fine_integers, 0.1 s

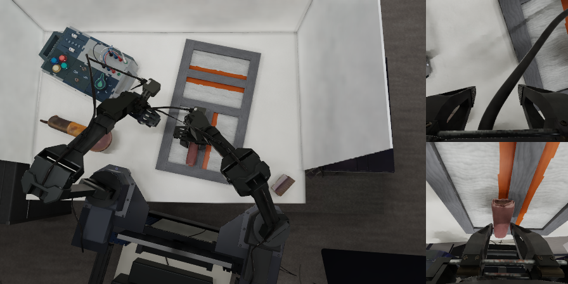R 224 37 60, -34 0 -94, 2 -100 -1, 38. L 280 228 154, -2 1 -100, -35 -94 0, 56. Camera 85 -73 1202, 15 3 -99, 22 -98 0
22394,3670,5991,-30863,-378,5429,3815,28008,22847,15356,-30876,5571,280,5588

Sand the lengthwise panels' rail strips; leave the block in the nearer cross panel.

22317,4484,5765,-30867,-224,5518,0,27992,22836,15349,-30877,5569,286,5680
